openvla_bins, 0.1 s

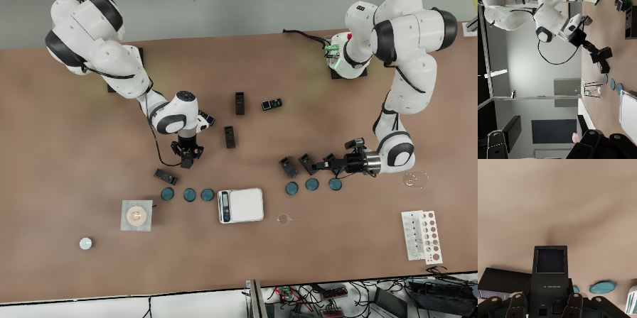R -224 4 1460, -10 66 74, 99 16 -2, 41. L 287 28 1242, -100 9 -1, 0 11 99, 68. Camera 1525, 0 -11 -99

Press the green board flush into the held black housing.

128 130 129 137 131 127 3 128 128 128 128 128 128 199
